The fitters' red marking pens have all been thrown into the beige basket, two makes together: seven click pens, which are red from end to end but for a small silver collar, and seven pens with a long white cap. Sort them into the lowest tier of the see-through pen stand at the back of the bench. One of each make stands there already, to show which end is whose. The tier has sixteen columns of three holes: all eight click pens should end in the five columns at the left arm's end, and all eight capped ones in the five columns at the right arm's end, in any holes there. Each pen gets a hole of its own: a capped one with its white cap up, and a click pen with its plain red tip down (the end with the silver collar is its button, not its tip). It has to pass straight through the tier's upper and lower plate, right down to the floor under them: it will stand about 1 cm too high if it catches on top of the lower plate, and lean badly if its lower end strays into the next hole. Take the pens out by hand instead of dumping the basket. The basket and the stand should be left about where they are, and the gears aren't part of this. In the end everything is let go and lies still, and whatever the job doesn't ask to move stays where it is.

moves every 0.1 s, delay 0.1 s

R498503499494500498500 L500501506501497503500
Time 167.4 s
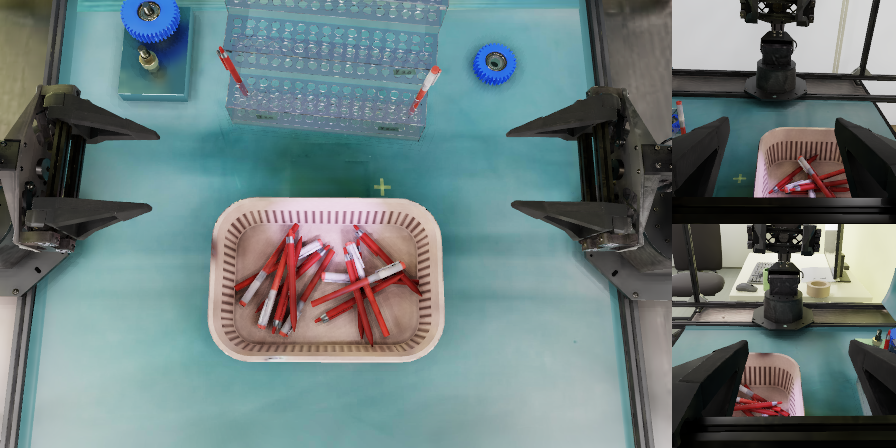C577 R546622294400498500500498600064 L462622294600498498498498400065

R497506498488500495500 L499503512503495506500
R492514494471500488500 L499505529506490513500
R487519492457501482500 L499501543507486518500
R484522490450505478500 L498501549506487519500
R484522490448509476500 L497501542504490517500
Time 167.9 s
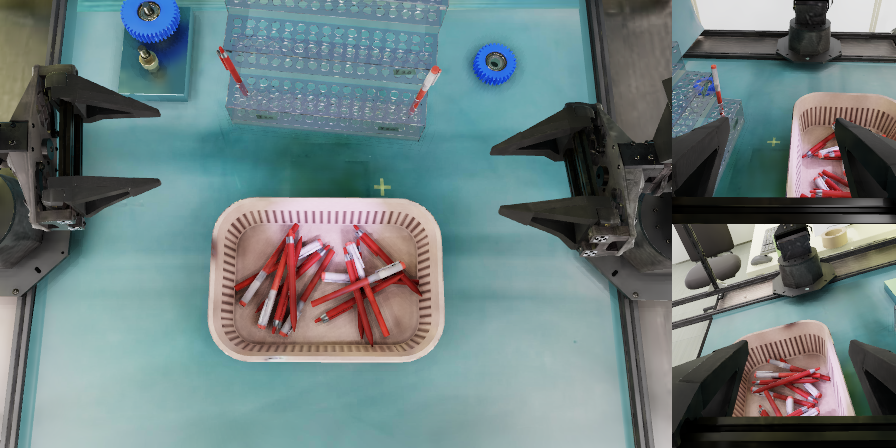C577 R543629293401515500505535594064 L462626303598517511510505401065

R489512493467506484500 L499498529500496511500
R489511493469510484500 L501497527496498507500
R487515493463515480500 L501496530495498506500
R484520491459521475500 L500497535494499504500
R484521490460523474500 L500497535495501501500
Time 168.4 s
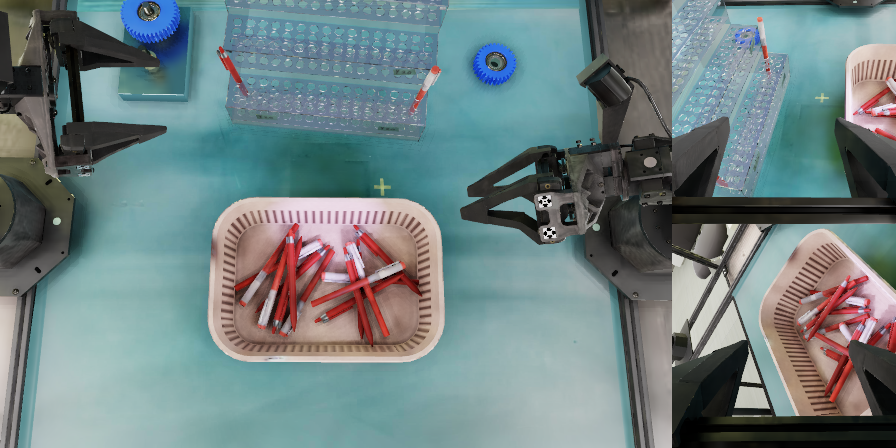C577 R538639290411546496538579548064 L461630318592536517514511402065

R484521491463527473500 L500497536494502496500
R484520491463530473500 L501495537494503492500
R484520490466533473500 L501495541495503484500
R484520490468536472500 L501495543496503478500
R484520490472539472500 L500494535496501479500
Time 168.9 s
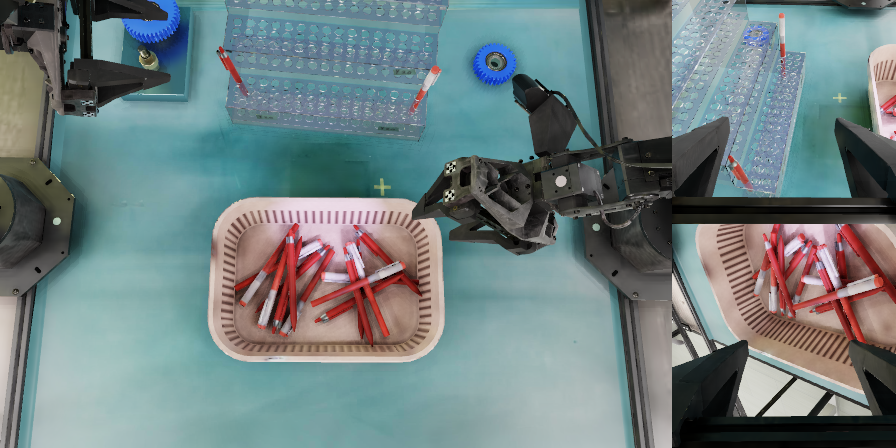C577 R532652286438578495576559472064 L461632334595530510509505401065

R485520490475541472500 L499496524496500483500
R485520489480543473500 L499495511498500489500
R486521489483543473500 L499496504499500494500
R491527486490531481500 L499495502501500497500
R496533485495520488500 L499495500
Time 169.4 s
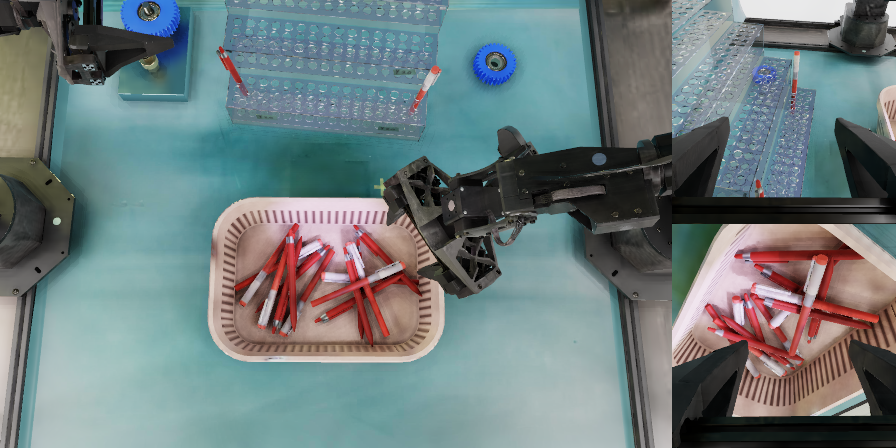C577 R527665282473596494551509414064 L461633342598515508509498400065

R499527486498509496500 L499495500
R500517489499503500500 L499495500
R502507495 L499496501
R502501498 L499497500
R501498499 L499498500
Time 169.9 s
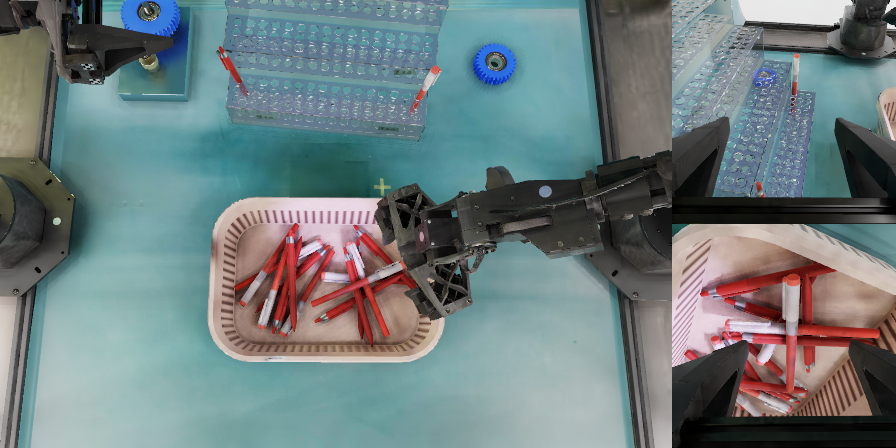C577 R526676278480598494540503408064 L461632342599514508509499400065

R502497499
R502497500
R501496499
R500496499
R500496499
R500497499
R499497500
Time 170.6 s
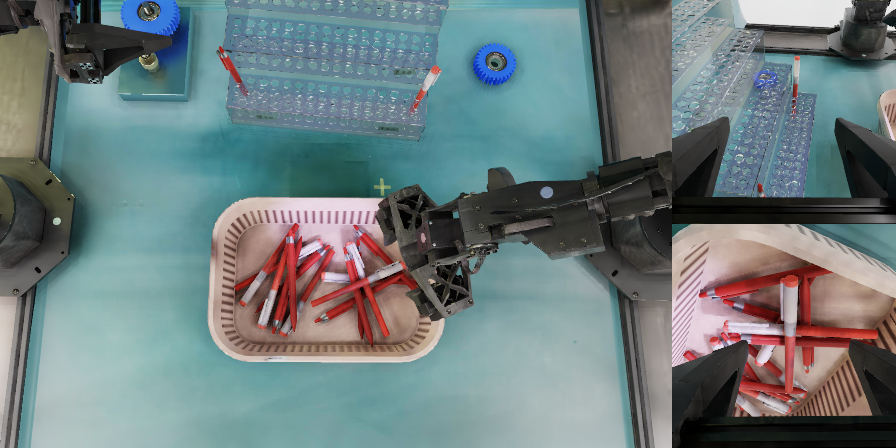C577 R526676277480598494540502408064 L460631342599513509509500400065

hold
hold
hold
R496505499500500500461
R493510499500500500461
R486520497499501500474
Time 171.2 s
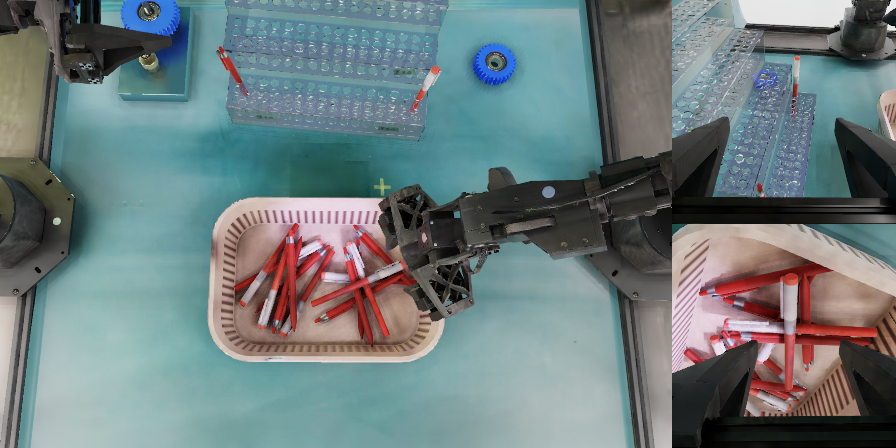C577 R526676277479598494540503408042 L460631342599513509509500400065

R479526495499501502493
R479528495
R483527495
R490525497
R494524497
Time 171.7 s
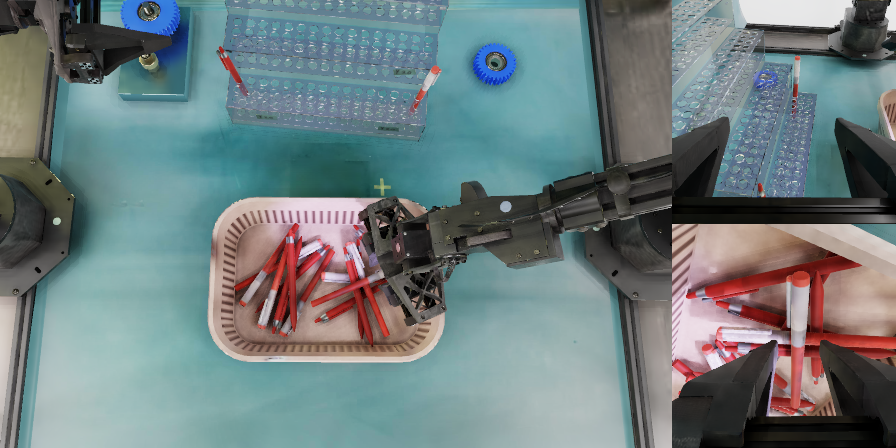C577 R520686276478597493539503408026 L460631342599513509509500400065

R497518498
R500514499
R502508499
R502504499
R502503499
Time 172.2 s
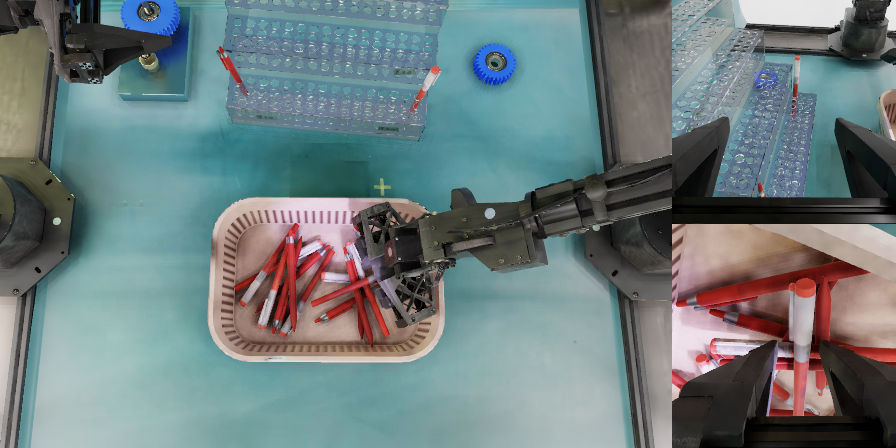C577 R518690276476597493539503408026 L460631342599513509509500400065

R502503500
R502503500
R501503499
R501503500
R501503500
R501503499
R501503499
R501502500
R501502500
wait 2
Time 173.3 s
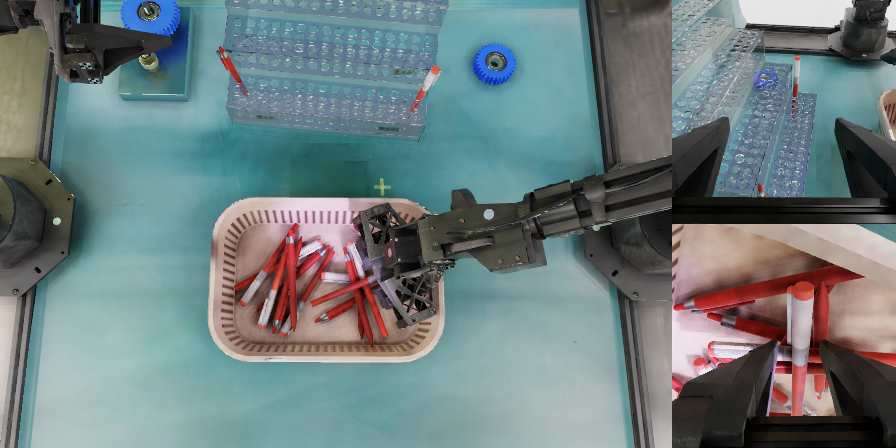C577 R518690275477597493539503408026 L460631342599513509509500400065

R501501500500500500474
R500500500500500501474
R500500500500500500487
R500500500500500500493
R500500500500500500493
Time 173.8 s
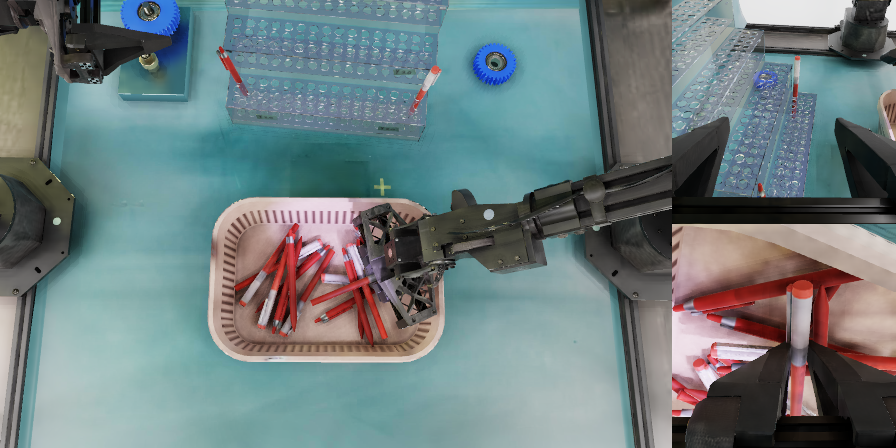C577 R519691275477597493539503408008 L460631342599513509509500400065

R500500500500500500493
R500495500
R501491500
R502475501
R501457501
R499438514509492503493
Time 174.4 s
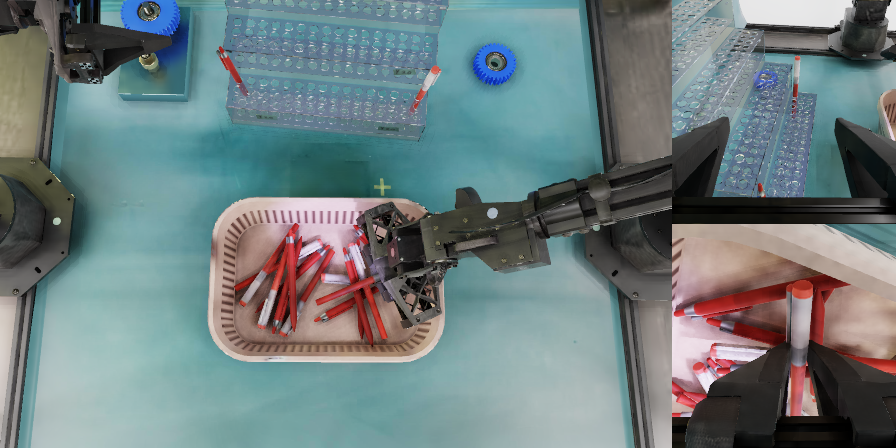C577 R521688276480598493539502408008 L460631342599513509509500400065

R498429527518484504493
R501430544531475501493
R502434556540470499493
R504443564547470491493
R505451567551473485493
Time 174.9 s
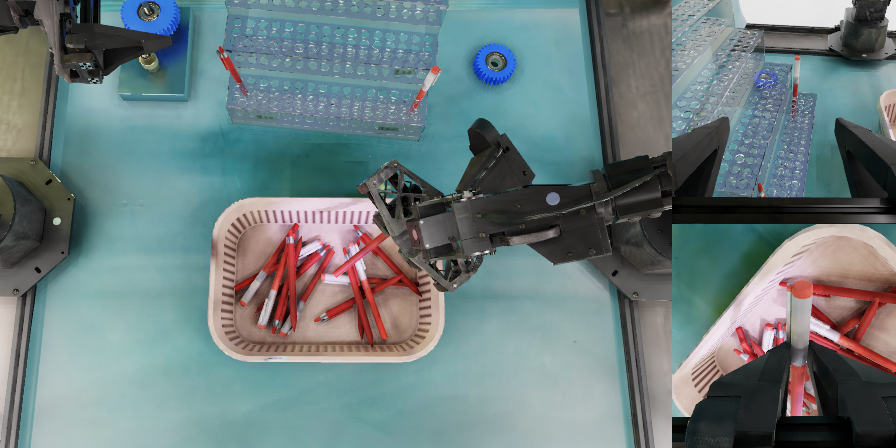C577 R523664291481595525567531432008 L460631342599513509509500400065

R505457567552478477493
R505463566553482473493
R504472562552487467493
R504481560551492463493
R504494553543496466493
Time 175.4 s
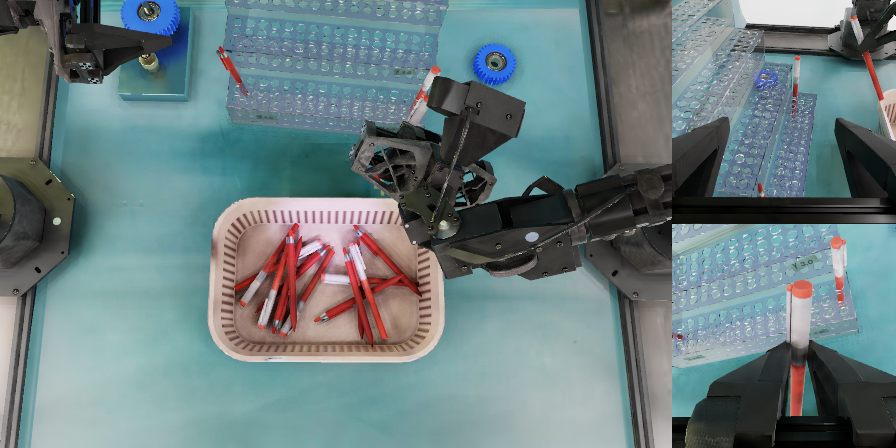C577 R527650318496557582595527485008 L460631342599513509509500400065

R505502550535499471493
R505510541521501483493
R504515532510501493493
R502512521504501499493
R501507513
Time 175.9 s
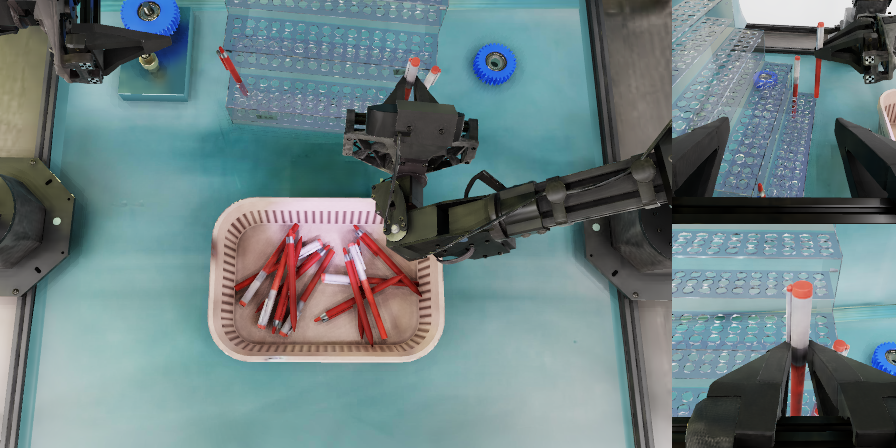C577 R528654334507524597600499493008 L460631342599513509509500400065

R500501508
R501498506
R501497506
R500497506
R501497505
R501497505
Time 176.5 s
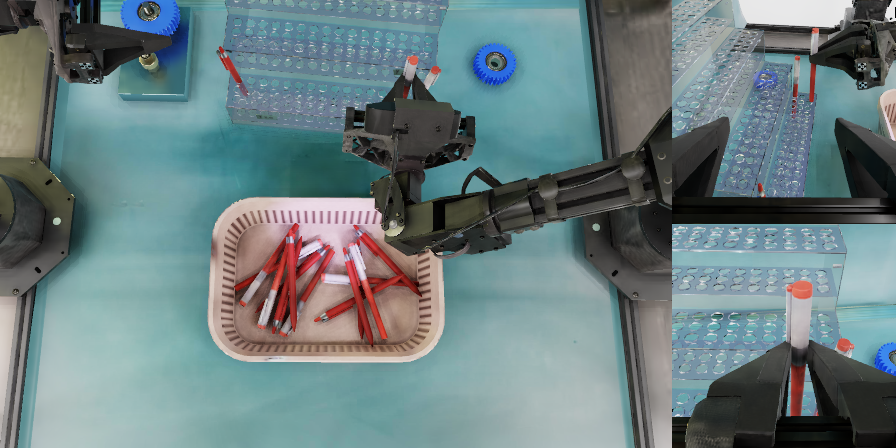C577 R528656336507523597600499493008 L460631342599513509509500400065

R501498505
R500498503
R501499502
hold
hold
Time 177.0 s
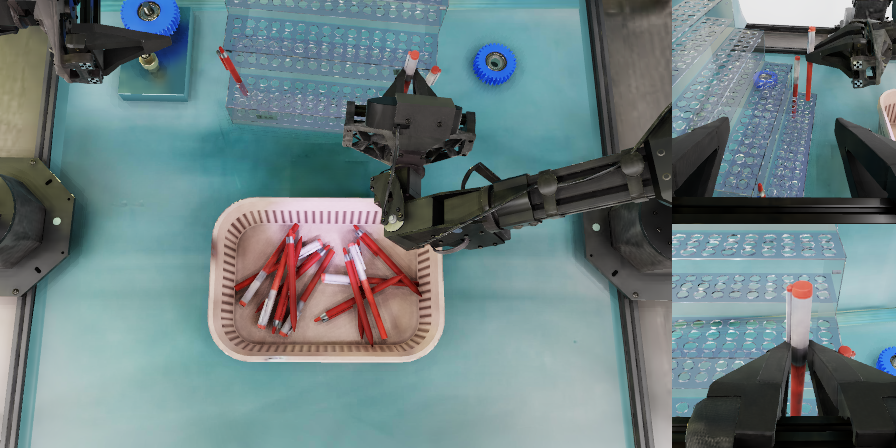C577 R528656337508522597600500492008 L460631342599513509509500400065

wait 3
R500500503
R499501505501500500493
R498500506
R498503507501500499493
R498503507
R498503506
R497503506501499499493
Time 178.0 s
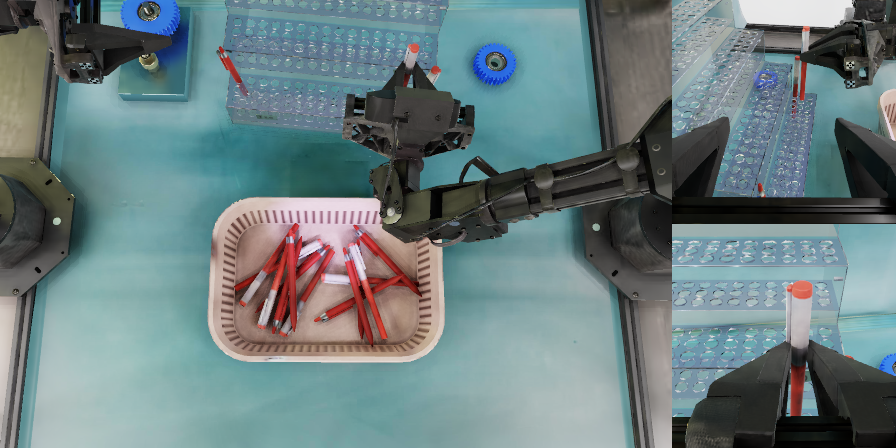C577 R528656339508520598600500492008 L460631342599513509509500400065

R497505506
R498505506502499500493
R498505506
R498505505
R499506504
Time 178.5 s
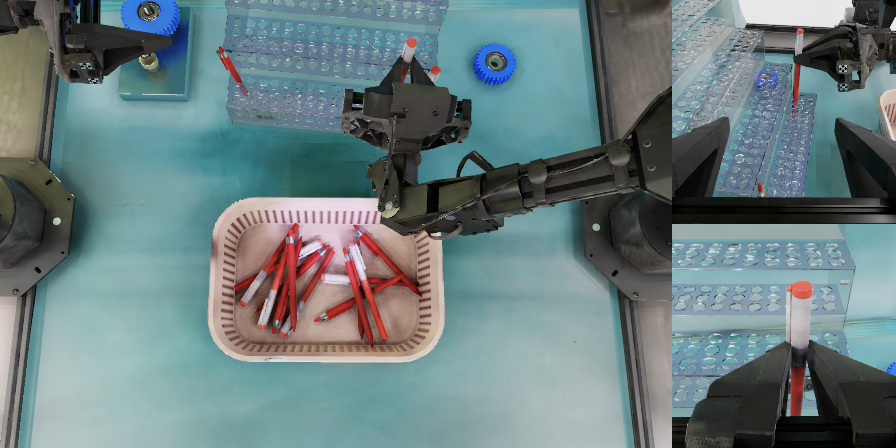C577 R528657342507518598600500492008 L460631342599513509509500400065

R499506503
R499504502
R499503501
R499502501
R499503500
R499503500
hold
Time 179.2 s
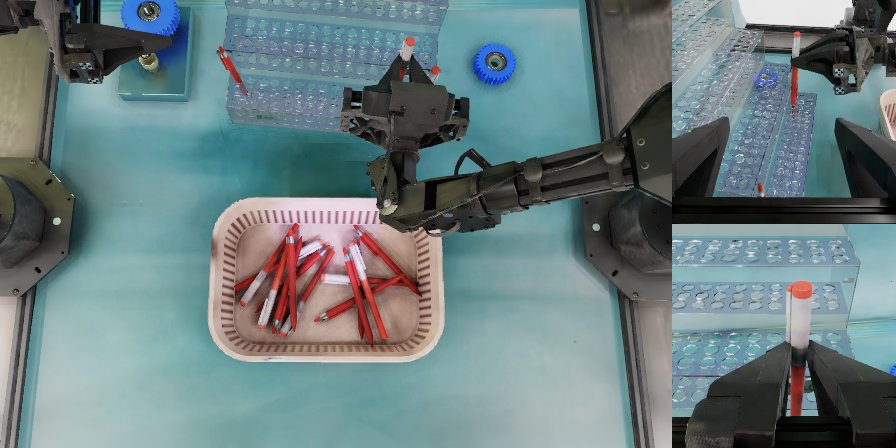C577 R528658343507518598600500493008 L460631342599513509509500400065

hold
R500503500500501499493
R500506500
R500505500
R500504500
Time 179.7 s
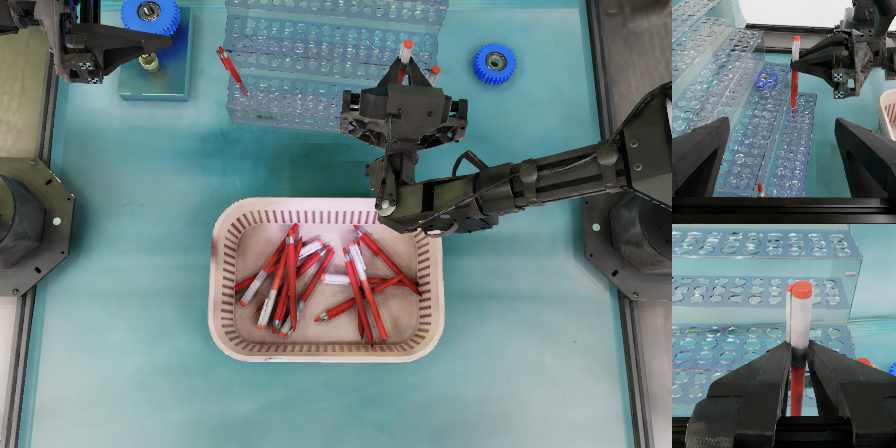C577 R527660343508518598600498493008 L460631342599513509509500400065

R500505500
R500507499
R499509499
R499508499
R500507499
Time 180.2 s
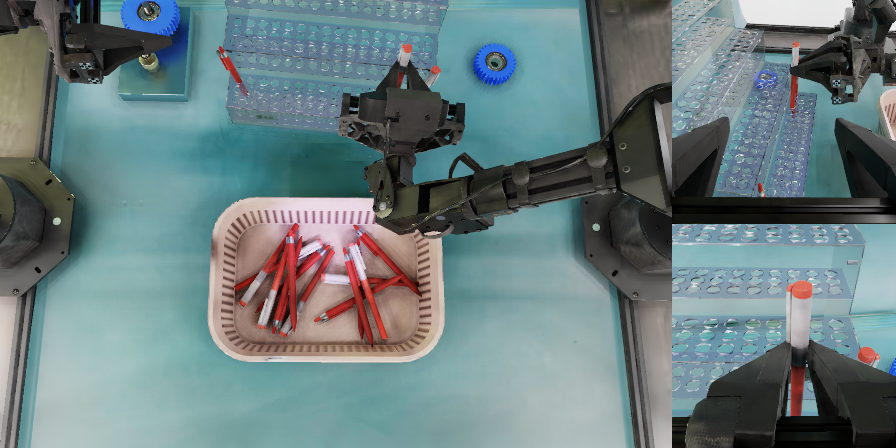C577 R527662343508518598600499492008 L460631342599513509509500400065

R500507499
R501507499
R501508499
R501508499
R500508499
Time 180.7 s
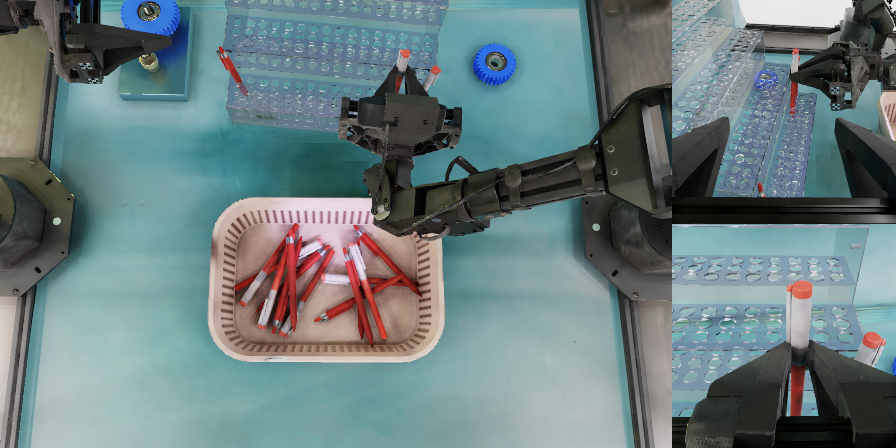C577 R527665343508518598600499492008 L460631342599513509509500400065

R501508499
R501508499
R501507500
R500508499
R500508499
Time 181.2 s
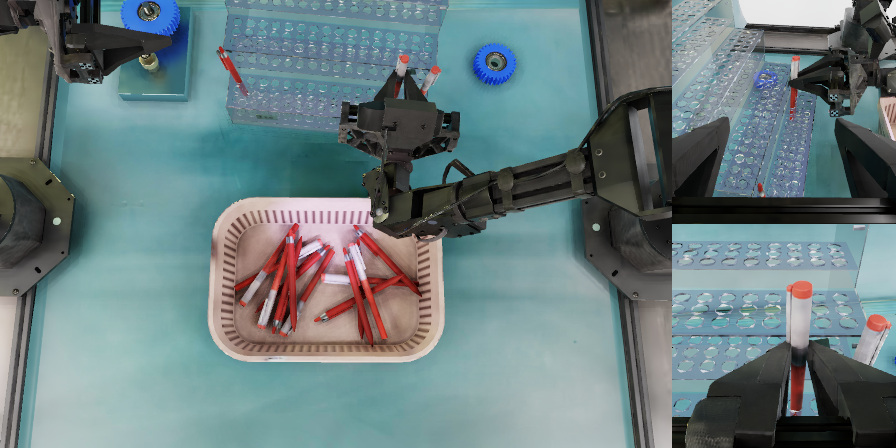C577 R527669343508518598600499492008 L460631342599513509509500400065

R501507500
R500505500498499501493
R500504502496499502493
R501504502496500501493
R501503501
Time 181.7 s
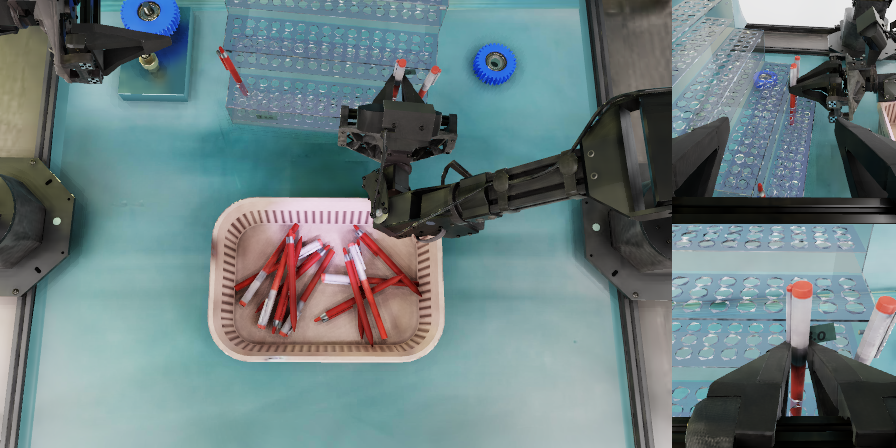C577 R527672344507521598600499493008 L460631342599513509509500400065

hold
hold
hold
hold
hold
hold
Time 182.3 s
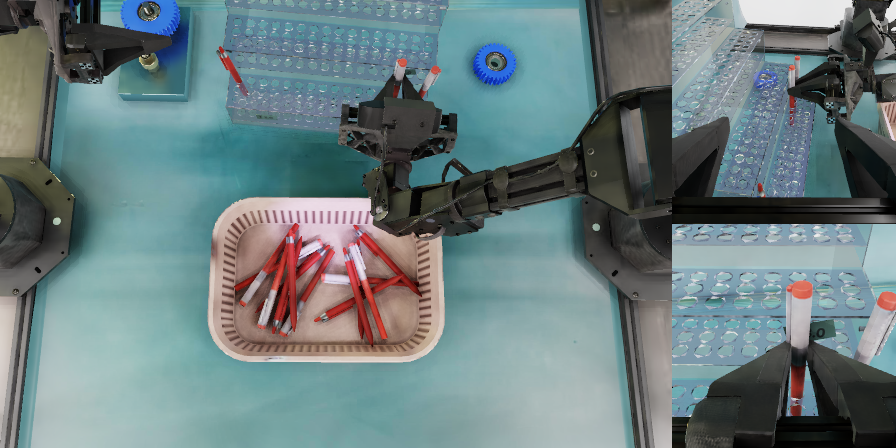C577 R528673344508522597600499492008 L460631342599513509509500400065

hold
R499498499
hold
R499498499
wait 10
R500500501500500499514 L503502496493502502500
R500500501500500499508 L505505491488504504500
R500498496499500500505 L512512481473508511500
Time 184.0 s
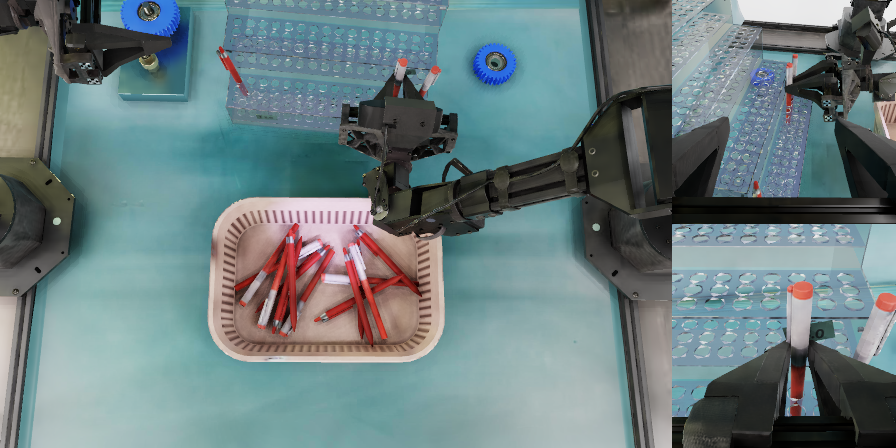C577 R528673344508522597600499492009 L460632342599514508509497400065

R500495492497500500500 L519515471462512517500
R498488482491499501500 L523518465458513524500
R497484473486498501500 L523519464460512528500
R498479475483490502500 L522519465465508533500
R501477483481483503500 L521519465468506536500
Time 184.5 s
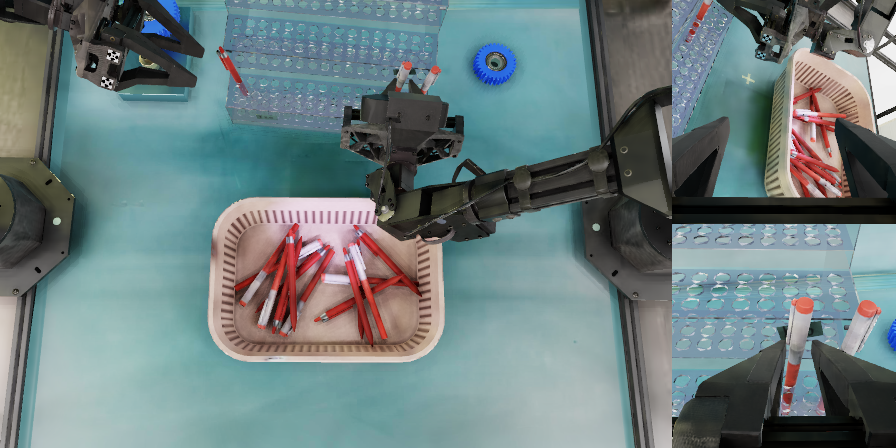C577 R528668339507533594600499493015 L468640328589541477509438422065

R506475490482478505540 L522519466474502538500
R509475494483475505540 L521519467479500540500
R510473496486473507536 L521518467486495540500
R512473499488473508517 L521518468491492540500
R512474497492470509507 L522518468498488538500
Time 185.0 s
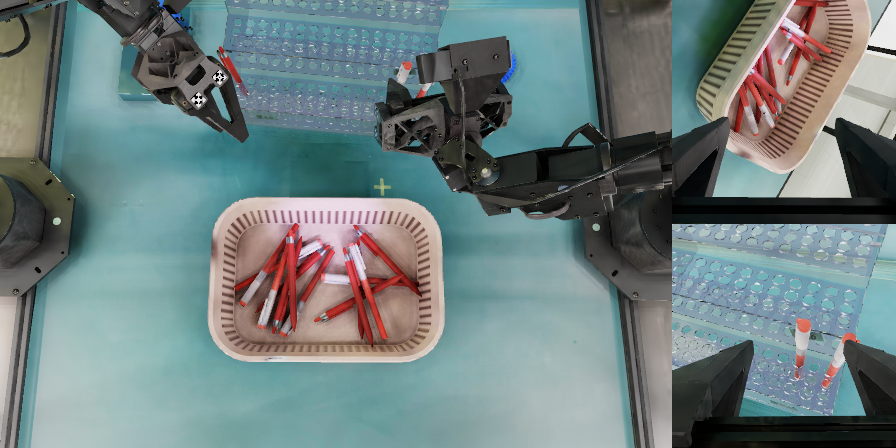C577 R530654335471554579595510528060 L477650313554571456556430456065

R512476496494468510500 L523518469503485537500
R513478495499467510500 L523517470509481532500
R513479495503468511500 L523516471513478529500
R513481494509470511500 L524516471517475523500
R512482494512472511500 L524516471520473519500
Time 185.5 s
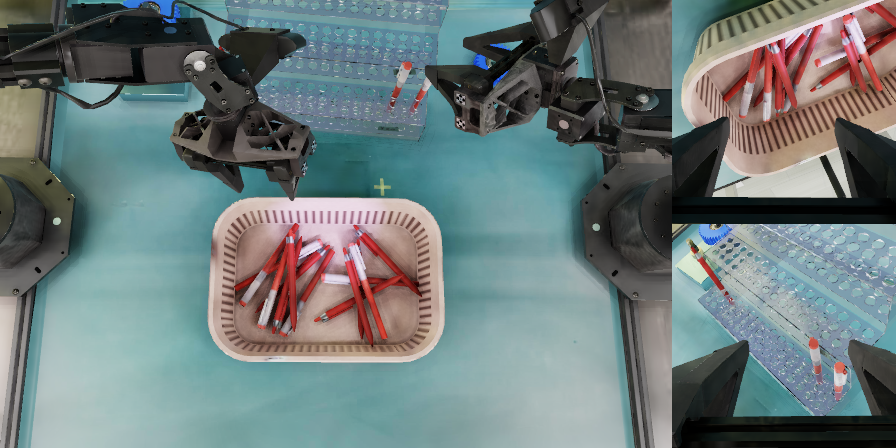C577 R537639334430546555569524569063 L486660298519593470595475481065

R512487493515474509500 L518523474518479510500
R512492494517476508500 L512531477514486504500
R513497494518479508500 L506528486508493500500
R512498495517482509500 L501524493505498499500
R508501497511488508500 L499512499503500499500
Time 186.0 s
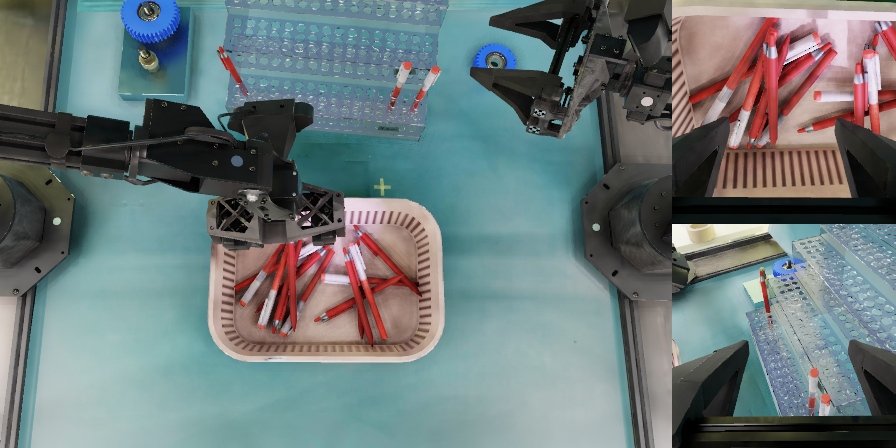C577 R544631331408521534536506593063 L491673286509599491600491504065

R505503498507492505500 L499504501
R500505498501495503500
R498506500498497501500
R497508501497499500500
R497509502496500499500 L500498500
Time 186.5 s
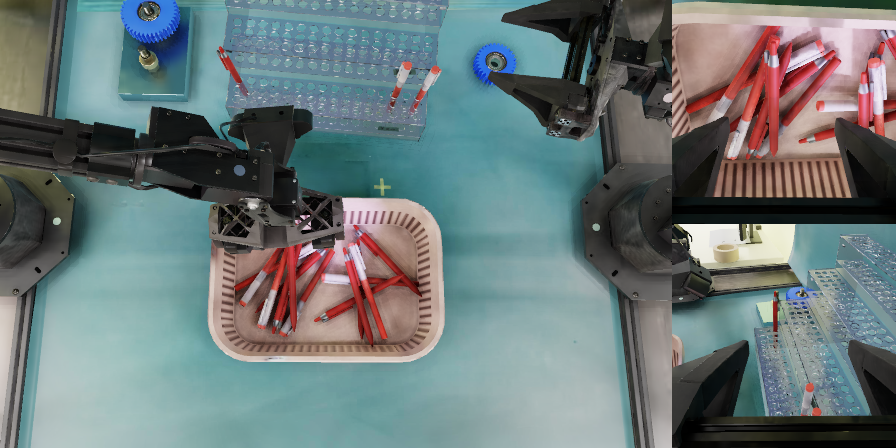C577 R547629330404510527527497596063 L491675286509599492600491505065

R497509502496500499500 L500498500
R497508502496499499500 L500497500
R497508502497499499500 L500497500
R499504501 L500497500
L500497500
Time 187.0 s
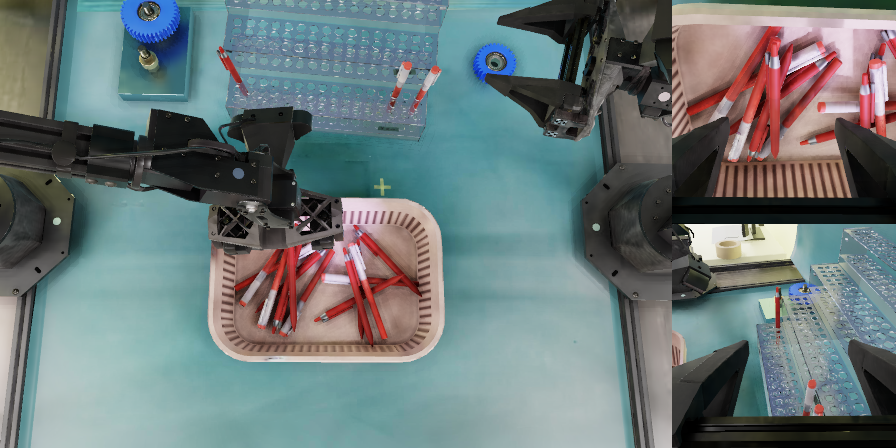C577 R546631331404512526526498596063 L491675286509599493599491504065

hold
hold
hold
hold
L500507499500500502461
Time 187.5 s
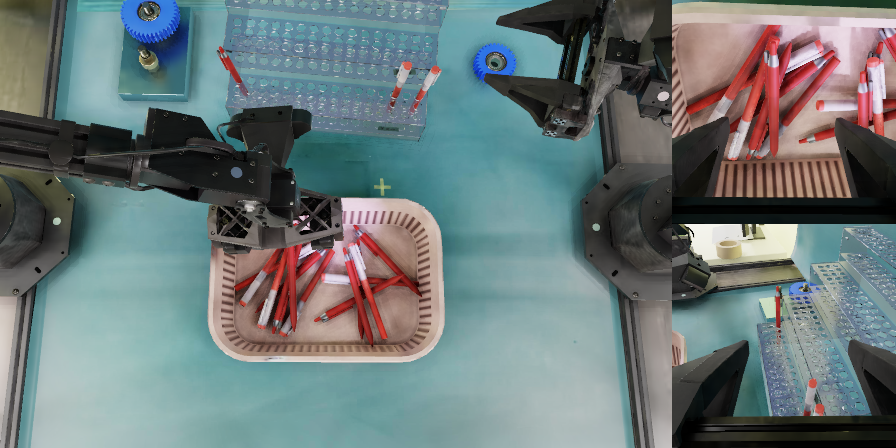C577 R546631331404512526526499597063 L491675286510599493599490504065

L499514499501501503461
L501524498501501505474
L503531497502501506493
L500535498502501506500
L498534498502501506500
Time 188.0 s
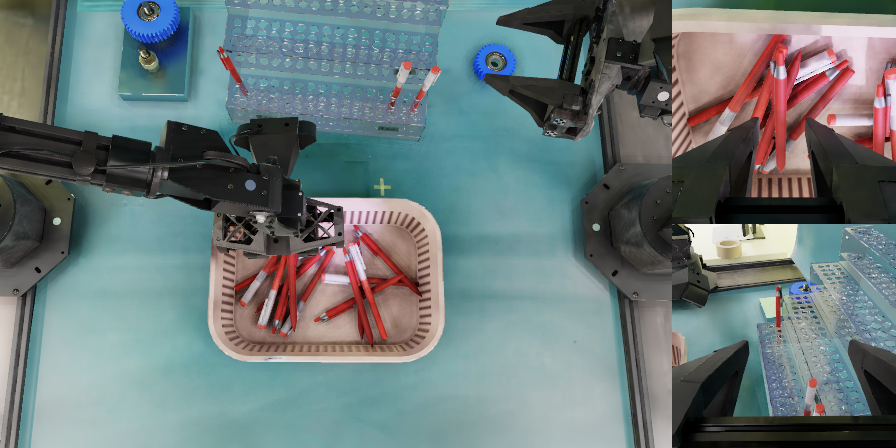C577 R546631331404512526526499597063 L490682286504600494600496503027

L498530499501500504500
L498527499
L498520500
L498516500
L499508500
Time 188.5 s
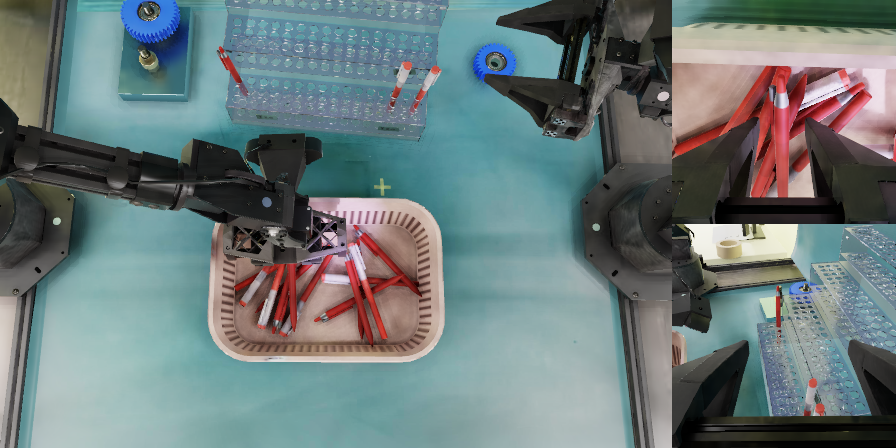C577 R546631331404512526526499597063 L490691285502600495600498503027

L500504500500500500500
L500502500
L500502501
L498503500
L499502500
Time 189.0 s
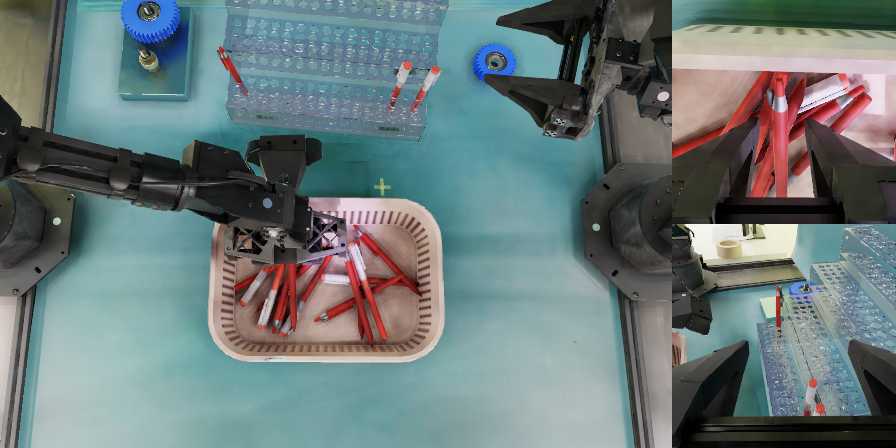C577 R546631331404512526526499597063 L491691285502600495600498503027

L499502500
hold
L499502500
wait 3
L500501500500500501473
L500501501500500501473
L500501501500500500486
L500501500500500500489
L500502500500500500489
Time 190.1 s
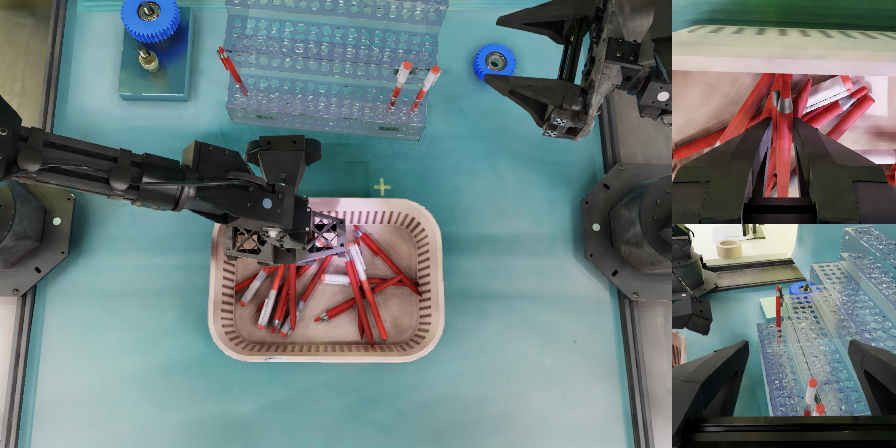C577 R546631331404512526526499597063 L490692285502600495600498503011

L500501500500500500489
L500496501
L500492500
L500475500
L501458500
L503435506504501496490
L504422511508501494490
L500421529522502490490
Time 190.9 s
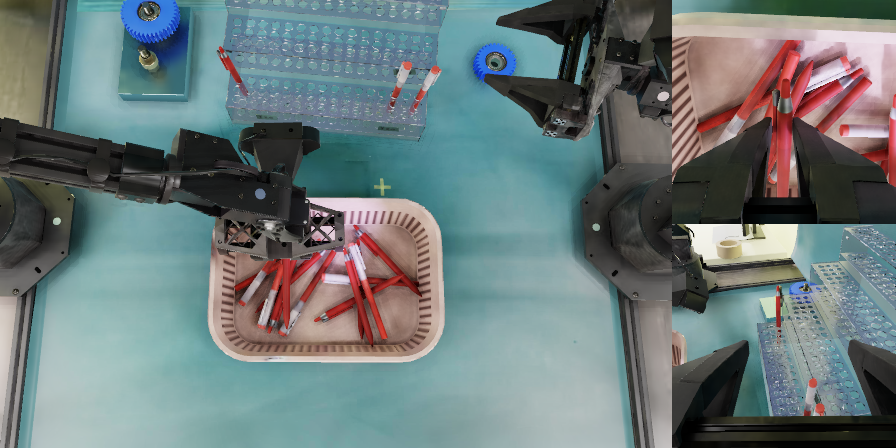C577 R546631331404512526526499597063 L489679287500600498600500502011

L496424544535504486490
L493433555544505485490
L491442561548505487490
L488453564550505490490
L487458565552504493490
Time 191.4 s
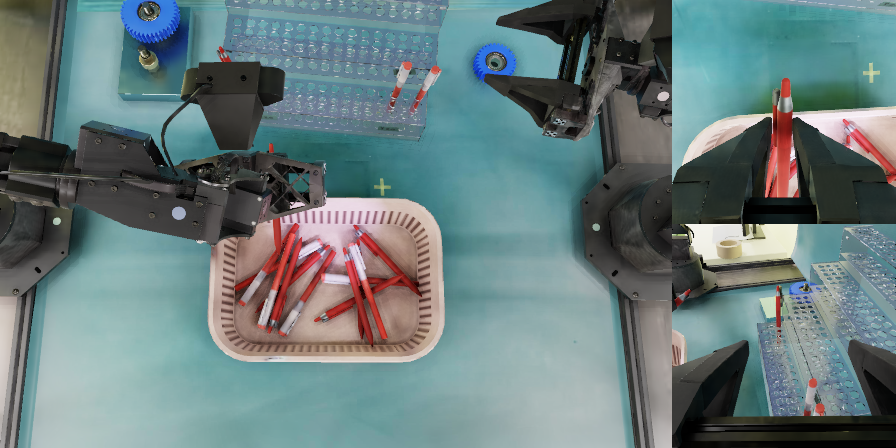C577 R546631331404512526526499597063 L487655304515589544599486495011

L486467565553506497490
L486475564553507501490
L490488558545507503490
L493499554536505505490
L498512542522503504490
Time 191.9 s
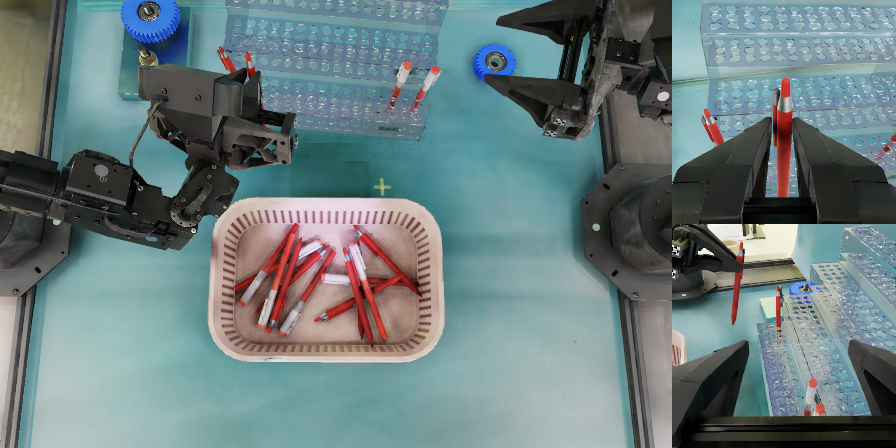C577 R546631331404512526526499597063 L481644333525531592597494476011

L501518530511502503490
L502515516504501502490
L502509510
L501504505
L499501504
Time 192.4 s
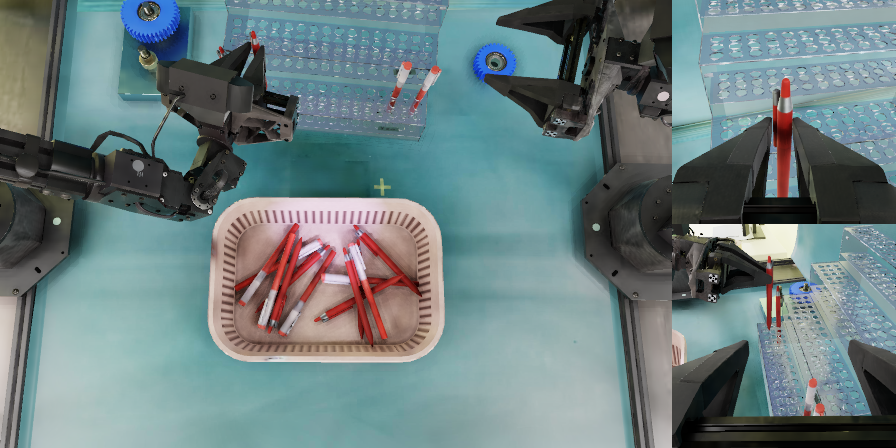C577 R546631331404512526526499597063 L481649342526520595597500474011

L499500504
L499499504
L499499503
L499499503
L498499503
L499500501
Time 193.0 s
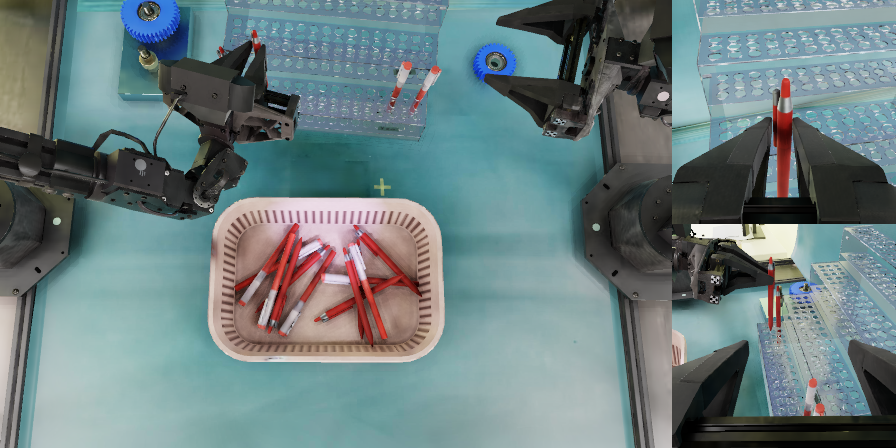C577 R546631331404512526526499597063 L481650343526519595597500474011

L499499501
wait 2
L499501503
L498502505
L498502506501500499490
L498503505
L498505505
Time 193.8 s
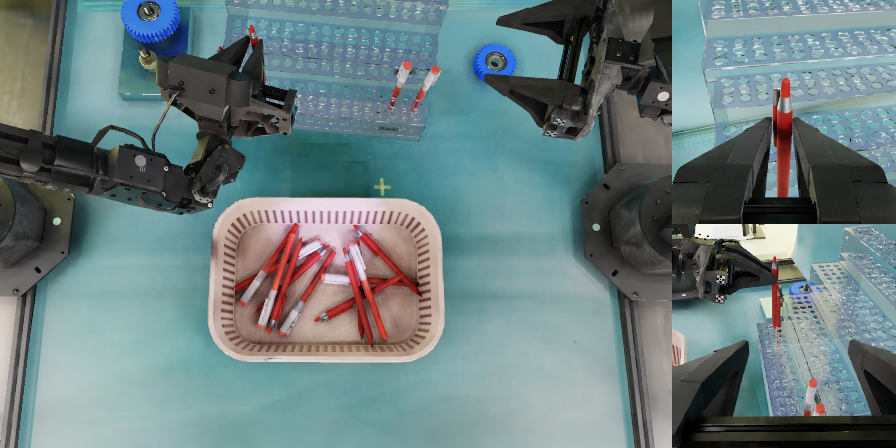C577 R546631331404512526526499597063 L481650345525518595597500474011

L499505505
L499506505
L499507504501500500490
L499507503
L499507503
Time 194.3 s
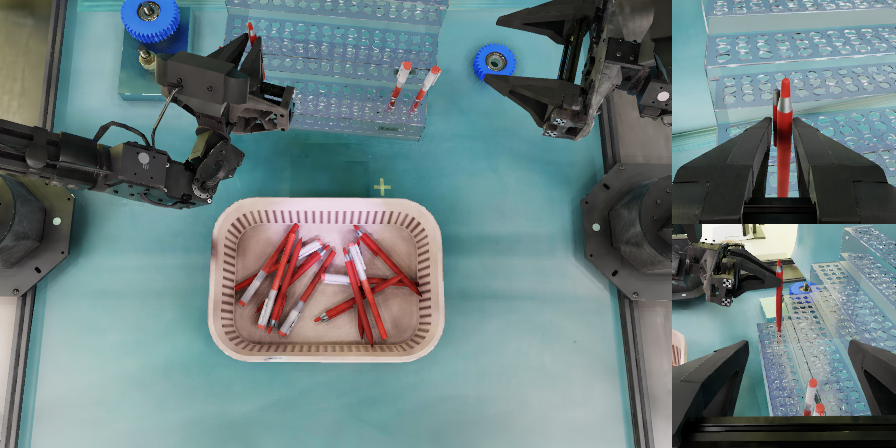C577 R546631331404512526526499597063 L480652347526517595597499474011

L499507503
L499507502
L500504501
L500502500
hold
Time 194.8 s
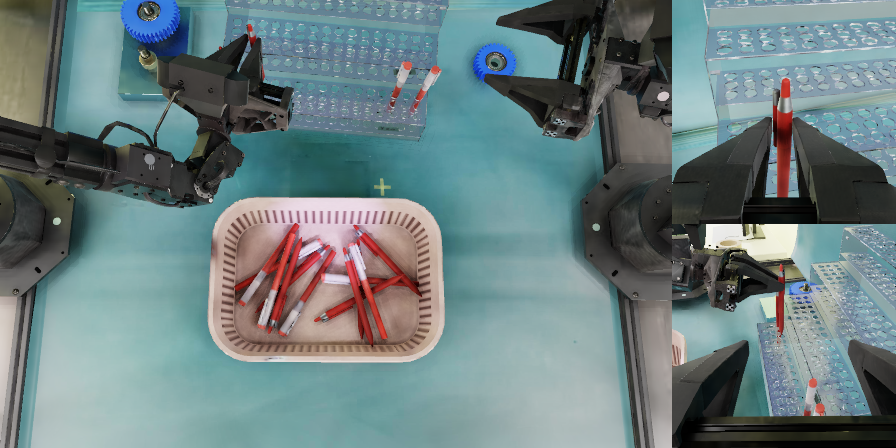C577 R546631331404512526526499597063 L479654348526516595597500474011

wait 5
L500503500
L500506500
L500508500
L500509500
L500509500
